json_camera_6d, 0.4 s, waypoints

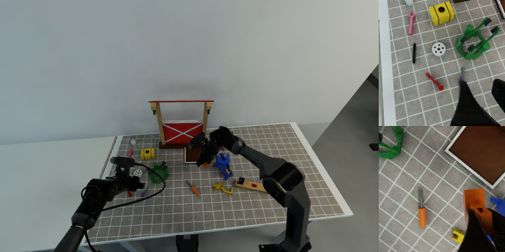R 74 158 892, -15 52 84, 71 -54 46, 12. L -228 219 777, 10 18 98, 98 13 -13, 34. Camera 889, 0 -67 -75
{"right": {"position": [0.074, 0.158, 0.892], "rotation": [-0.693, -0.660, 0.289, 0.705, -0.540, 0.458], "gripper": 0.012}, "left": {"position": [-0.228, 0.219, 0.777], "rotation": [0.151, -0.975, 0.162, 0.983, 0.131, -0.127], "gripper": 0.034}}

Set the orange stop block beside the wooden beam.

{"right": {"position": [0.207, 0.123, 0.812], "rotation": [-0.761, -0.610, 0.219, 0.624, -0.599, 0.501], "gripper": 0.000}, "left": {"position": [-0.227, 0.219, 0.777], "rotation": [0.151, -0.975, 0.162, 0.983, 0.131, -0.128], "gripper": 0.033}}
